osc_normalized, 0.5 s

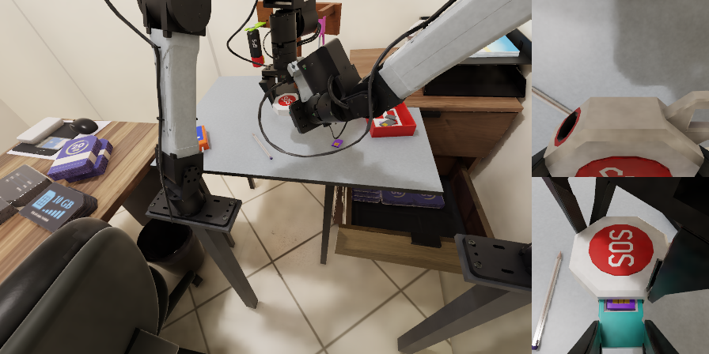R 257 111 107, 65 54 -53, 68 -73 8, 27. L 305 154 104, -17 -2 -98, -5 -100 3, 72. Camera -241 4 438, 62 29 -73, 28 -95 -14

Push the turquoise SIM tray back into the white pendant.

[0.014, 0.017, 0.021, 0.014, -0.020, 0.002, 0.50, -0.002, -0.005, 0.001, -0.016, 0.004, 0.013, 0.38]
